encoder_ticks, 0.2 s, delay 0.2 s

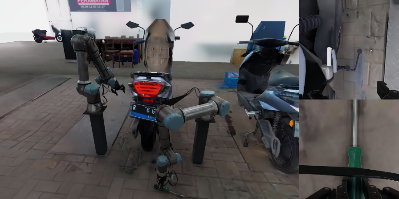R joints 211 0 98 -188 -90 45, -360 -160 22, 0 0 -100, -97 23 0, 31. L joints 55 -85 153 -178 -102 -38, 346 342 531, 16 -37 -92, 0 93 -37, 88. Camera -1287 -178 1261, 90 11 -43, 12 -99 0
4453,2049,3159,-86,1023,2558,31,2679,1077,3787,24,882,1610,88

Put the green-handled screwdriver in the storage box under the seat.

4467,1980,3242,-101,996,2587,0,2679,1077,3787,24,882,1610,87
